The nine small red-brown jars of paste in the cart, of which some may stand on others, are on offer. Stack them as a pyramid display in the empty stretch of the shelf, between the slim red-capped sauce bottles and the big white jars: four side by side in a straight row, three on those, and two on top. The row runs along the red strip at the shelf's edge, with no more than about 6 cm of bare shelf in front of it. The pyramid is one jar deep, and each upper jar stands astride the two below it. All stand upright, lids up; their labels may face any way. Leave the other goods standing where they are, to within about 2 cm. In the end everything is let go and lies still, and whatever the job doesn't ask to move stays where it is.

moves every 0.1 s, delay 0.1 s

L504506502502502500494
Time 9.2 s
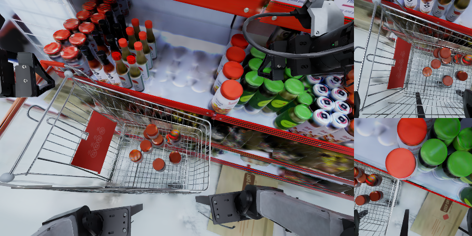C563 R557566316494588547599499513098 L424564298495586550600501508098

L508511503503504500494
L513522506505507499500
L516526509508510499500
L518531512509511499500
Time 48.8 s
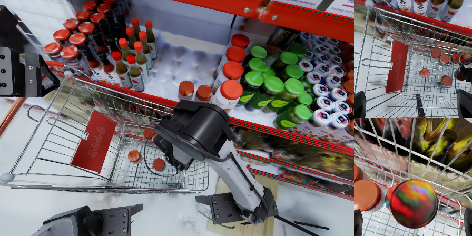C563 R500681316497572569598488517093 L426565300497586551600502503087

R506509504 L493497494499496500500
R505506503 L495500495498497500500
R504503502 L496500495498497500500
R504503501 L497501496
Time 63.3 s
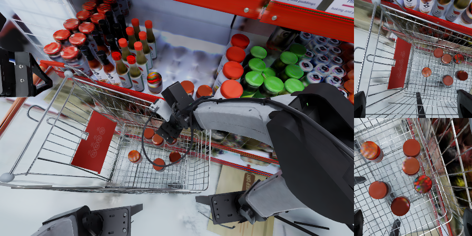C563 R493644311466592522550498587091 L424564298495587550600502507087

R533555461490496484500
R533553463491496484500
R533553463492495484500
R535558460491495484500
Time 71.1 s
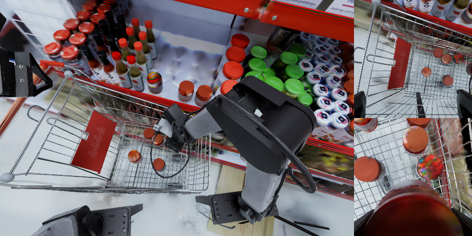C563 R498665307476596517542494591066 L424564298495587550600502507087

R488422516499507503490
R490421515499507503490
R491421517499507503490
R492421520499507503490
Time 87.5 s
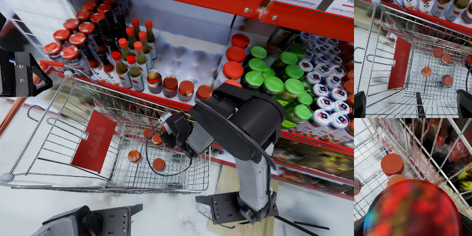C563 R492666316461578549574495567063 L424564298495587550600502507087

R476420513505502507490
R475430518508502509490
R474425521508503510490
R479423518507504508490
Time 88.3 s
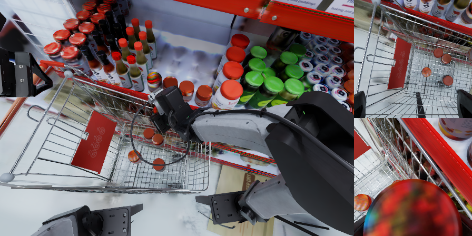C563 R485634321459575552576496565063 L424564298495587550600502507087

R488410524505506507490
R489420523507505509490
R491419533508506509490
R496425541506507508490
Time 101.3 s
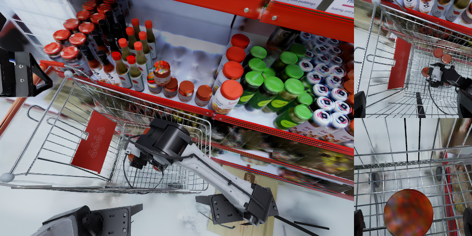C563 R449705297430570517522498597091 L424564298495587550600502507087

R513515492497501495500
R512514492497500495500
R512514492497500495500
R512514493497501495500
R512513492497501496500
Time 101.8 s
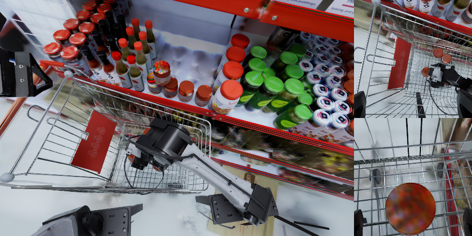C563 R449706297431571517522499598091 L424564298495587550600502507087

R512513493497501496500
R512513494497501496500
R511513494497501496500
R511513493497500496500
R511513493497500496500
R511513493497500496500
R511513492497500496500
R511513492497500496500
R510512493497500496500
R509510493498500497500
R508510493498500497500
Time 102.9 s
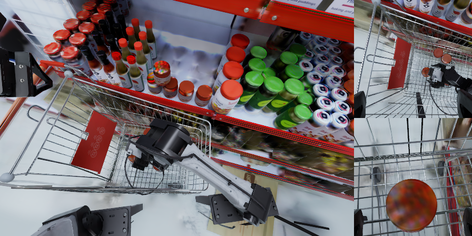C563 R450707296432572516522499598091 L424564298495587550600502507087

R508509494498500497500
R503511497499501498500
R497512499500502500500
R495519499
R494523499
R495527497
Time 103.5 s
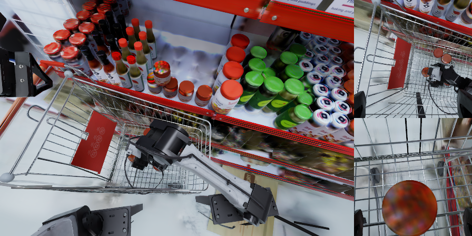C563 R449709297432571517523499597091 L424564298495587550600502507087

R496530496
R497530497499502498500
R498529497499502497500
R499524497498501497500
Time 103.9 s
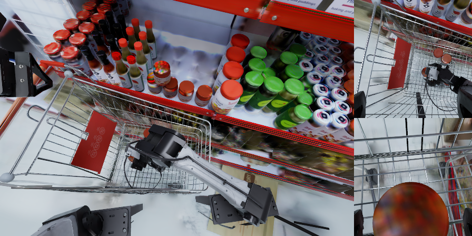C563 R446717298431570517523498597091 L424564298495587550600502507087

R500520497498501497500
R503515496498501497460
R505512495498501497460
R506510494498501497465
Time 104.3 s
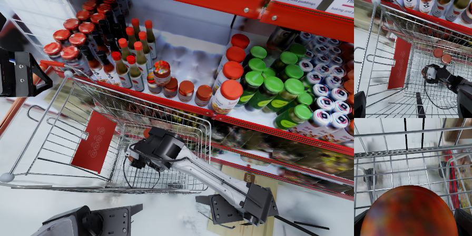C563 R444721298431571518523498597075 L424564298495587550600502507087

R506510495498502497475
R506510495498502497475
R506510495498501497475
R499493498500501500490
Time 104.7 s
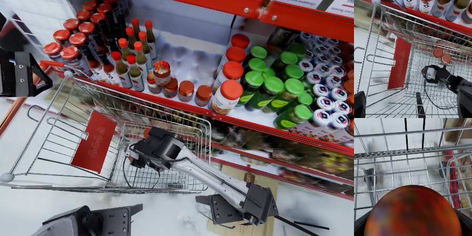C563 R444721298431570517523499597066 L424564298495587550600502507087

R492475501501500503490
R492457508502502506490
R489440516504504508490
R487421523506506511490
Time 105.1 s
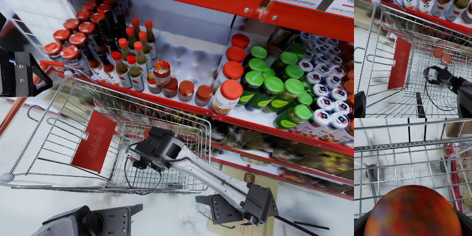C563 R448720296434573516524500597066 L424564298495587550600502507087

R476425527507505514490
R471436527508503515490
R476433528508505515490
R491424524506507512490
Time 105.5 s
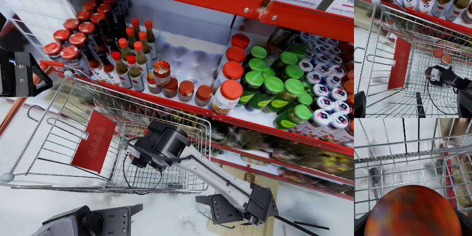C563 R449709297433572518526499597066 L424564298495587550600502507087

R492430522506506511490
R488418529507507513490
R482433528508506513490
R496429524506507510490
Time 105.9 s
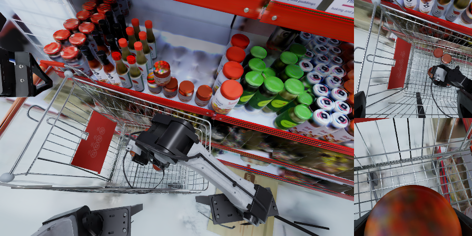C563 R452696299434572522531499595066 L424564298495587550600502507087

R503425524505508509490
R512415525504510508490
R502428525506508509490
R500426527507508510490
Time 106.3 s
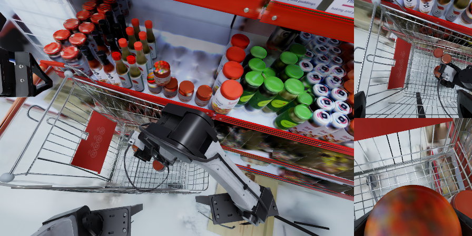C563 R458681302435572527537499593066 L424564298495587550600502507087

R506426525506509509490
R517420524504510507490
R509432524505508508490
R508430528506508509490
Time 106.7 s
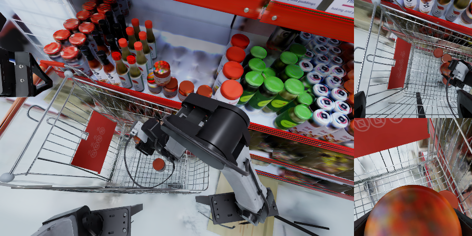C563 R462667305436571531543499590066 L424564298495587550600502507087

R513431526506508508490
R523425525504509506490
R525416529506509507490
R513433524506506507490
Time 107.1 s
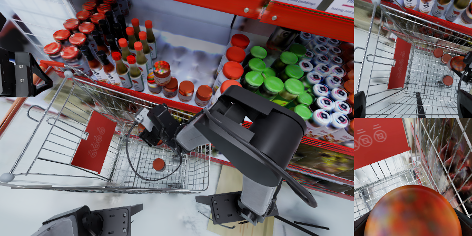C563 R470648313438568539552498585066 L424564298495587550600502507087

R512436523506504507490
R513436524506503506490
R518423530507503507490
R509425530510502509490
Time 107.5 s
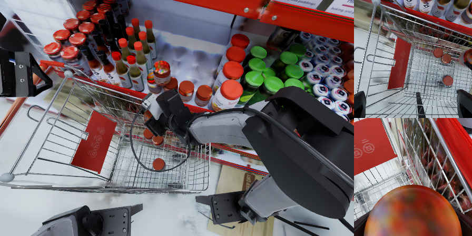C563 R477635319441568543558499581066 L424564298495587550600502507087

R510419533512501510490
R517425532510501508490
R527424534508501506490
R520433529509501506490
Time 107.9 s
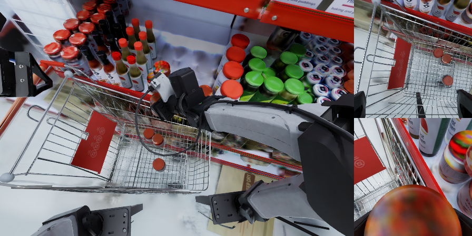C563 R483622327441565548562498579066 L424564298495587550600502507087

R516438527510500506490
R514447523509498505490
R515449523508498505490
R518451530509499505490
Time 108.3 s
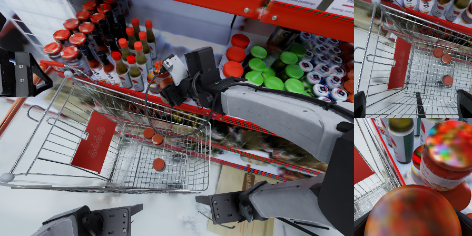C563 R493611336444565551566499575066 L424564298495587550600502507087

R516455531509499505490
R511461527508498504490
R502470518507497504490
R500476515507497504490
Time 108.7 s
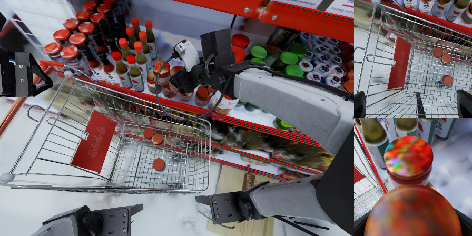C563 R500605344445564553569498572066 L424564298495587550600502507087

R499478515507497504490
R500476518508497504490
R501473521509498504490
R499470519510497505490
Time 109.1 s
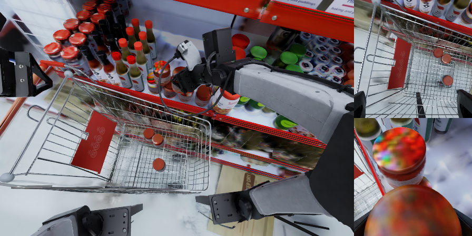C563 R502608345446567551569500573066 L424564298495587550600502507087

R496471518510497505490
R494474517510497505490
R493476517510497505490
R493475516511497505490
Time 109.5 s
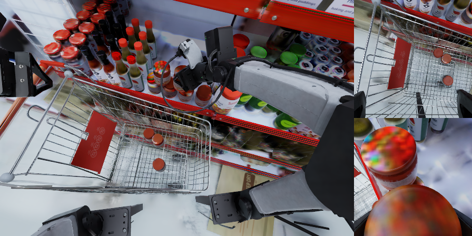C563 R503609347446567551569500572066 L424564298495587550600502507087

R494471516512497505490
R493467515513498506490
R493466515513498506490
R493467515512498506490
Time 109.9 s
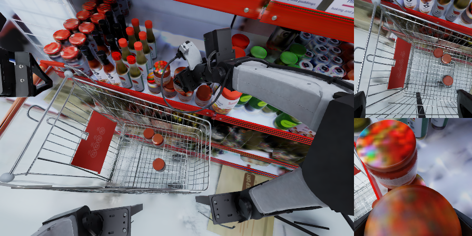C563 R503611348447568550569500572066 L424564298495587550600502507087

R493468514512498506490
R494468514512498506490
R494468514512498506490
R494468513511498505490
R494469513511498505490
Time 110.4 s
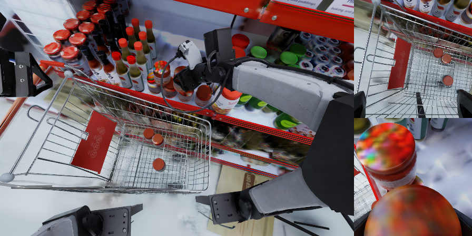C563 R503610348446567551569500573066 L424564298495587550600502507087

R494469513511498505490
R494469513511498505490
R494469513511498505490
R494469513511498505490
R494470512511498505490
R495473511510498505490
R497480506507499503490
R498485503505499502490
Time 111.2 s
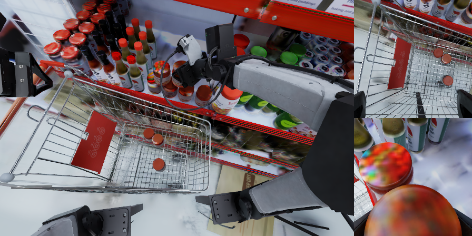C563 R502606351444563554568498573066 L424564298495587550600502507087

R499487502504499502490
R499487502504499502490
R499487502504499502490
R499487502504500501490
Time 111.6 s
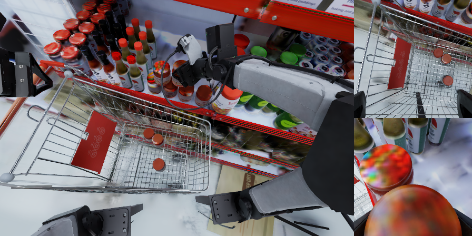C563 R502606351443562554568498574066 L424564298495587550600502507087

R499487502504500501490
R499487502504500501490
R499487502504500501490
R499487502504500501490
R498502499501500500490
R498517496497501498490
R498519496497501498490
R500525497496502497490
R499531497495503497490
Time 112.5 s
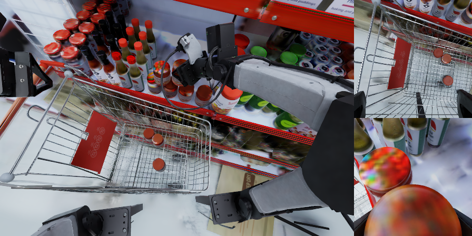C563 R502605351443561555568497573066 L424564298495587550600502507087

R498536498495502497490
R498539498494502497490
R499536498495502498490
R499530499496502498490
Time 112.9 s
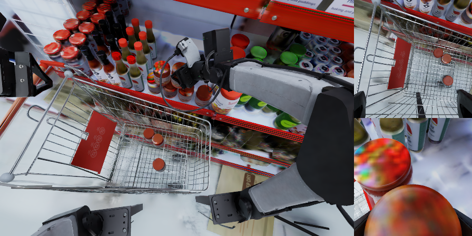C563 R501610352444563554568497573066 L424564298495587550600502507087

R499524498496502499490
R499519497497502499490
R501518494495502498527
R503518492494502497527
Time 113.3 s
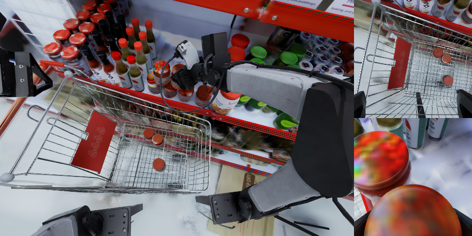C563 R501613353444562555568497573067 L424564298495587550600502507087

R503520491493502497522
R504523488491502497500
R510520481489502496500
R515518475487502495500
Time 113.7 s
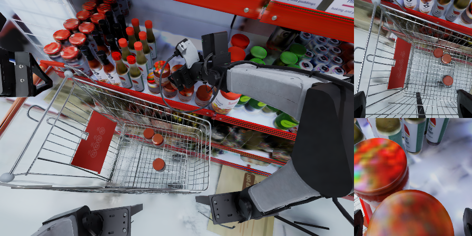C563 R501611354444561556568496573091 L424564298495587550600502507087

R520512465485505493500
R522509456484507493500
R522514448483511491500
R521523442482515490500
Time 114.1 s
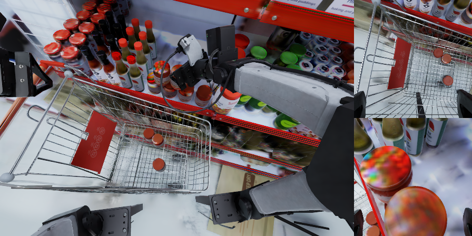C563 R503604349445561557570495572091 L424564298495587550600502507087

R516540438480516489500
R513551438479516488500
R515554449480515488500
R513558455482511488500
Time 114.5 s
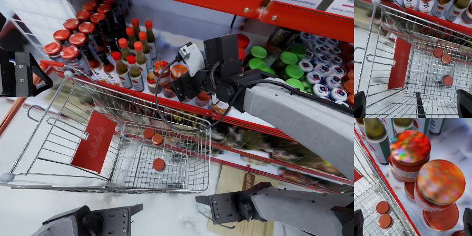C563 R503602336450564559575497567091 L424564298495587550600502507087

R511560457485507488500
R508560457486504489500
R506560460487501489500
R506558464489499489500
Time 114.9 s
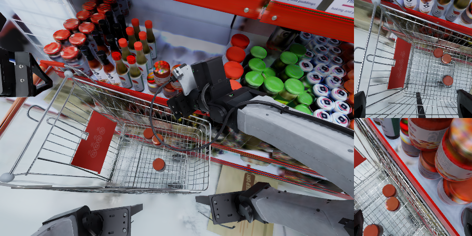C563 R501613324457573553576498565091 L424564298495587550600502507087

R506561464489498489500
R508556469489498489500
R508559468489497489500
R508561467489495488500
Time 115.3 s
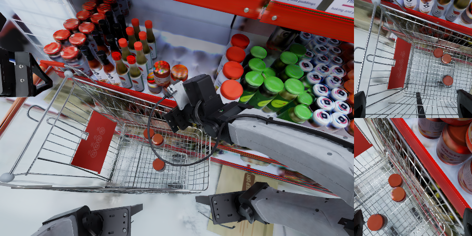C563 R499622318456575549573498569091 L424564298495587550600502507087

R508567461488492487500
R510561465488493488500
R510559465489492489500
R508558463490491490500
